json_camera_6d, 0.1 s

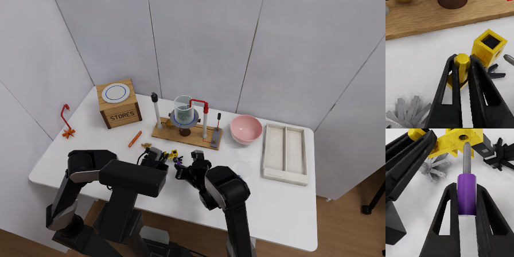R -61 156 1008, -60 -29 75, 73 18 66, 13. L -116 111 1019, 43 -50 75, 89 40 -24, 12. Camera 965, 0 -59 -81
{"right": {"position": [-0.061, 0.156, 1.008], "rotation": [0.326, -0.939, -0.107, 0.732, 0.179, 0.657], "gripper": 0.013}, "left": {"position": [-0.116, 0.111, 1.019], "rotation": [0.179, -0.769, -0.614, 0.886, 0.398, -0.239], "gripper": 0.012}}

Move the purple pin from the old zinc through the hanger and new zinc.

{"right": {"position": [-0.062, 0.159, 1.005], "rotation": [0.325, -0.940, -0.108, 0.730, 0.177, 0.660], "gripper": 0.000}, "left": {"position": [-0.116, 0.111, 1.020], "rotation": [0.179, -0.769, -0.614, 0.886, 0.397, -0.239], "gripper": 0.000}}
